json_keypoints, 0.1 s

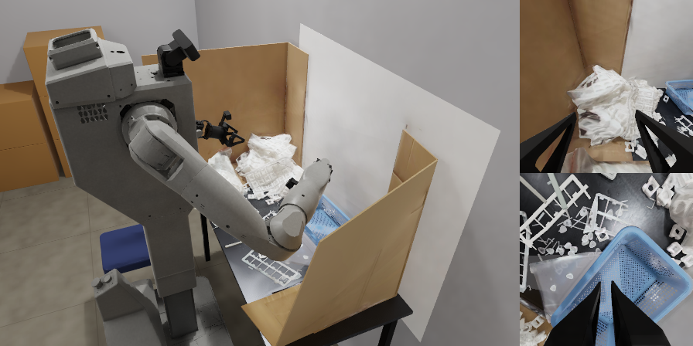R 542 -97 106, -17 18 -97, 71 70 0, 16. L 415 345 233, 93 2 -36, 2 -100 0, 89. Camera -76 -1204 1138, 30 77 -56, 93 -36 0
{"right": {"points": [563.3, -119.4, 222.0, 529.6, -110.0, 105.8, 555.3, -84.7, 106.0]}, "left": {"points": [303.4, 342.3, 276.3, 416.3, 290.0, 232.6, 414.0, 399.2, 232.7]}}

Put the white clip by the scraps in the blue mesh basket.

{"right": {"points": [554.5, -114.0, 223.4, 513.8, -118.6, 105.8, 560.1, -70.4, 106.9]}, "left": {"points": [303.4, 342.3, 276.2, 416.2, 290.0, 232.4, 414.0, 399.2, 232.4]}}
